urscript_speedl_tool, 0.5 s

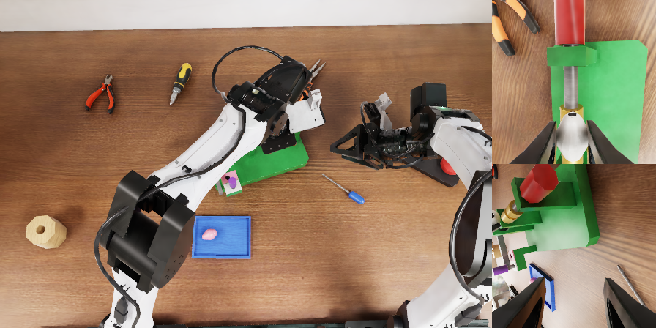R 197 787 332, -75 65 14, 65 76 -2, 43. L 60 765 372, 17 93 32, 31 26 -92, 21. Camera 883, 0 93 36, 100 1 0

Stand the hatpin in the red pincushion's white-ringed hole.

speedl(in_tool([-0.060, 0.029, -0.035, -0.21, 0.09, -0.65]), a=5) # right
rq_move(138) # right
speedl(in_tool([0.000, 0.000, 0.000, 0.00, 0.00, 0.00]), a=5) # left
rq_move(235) # left
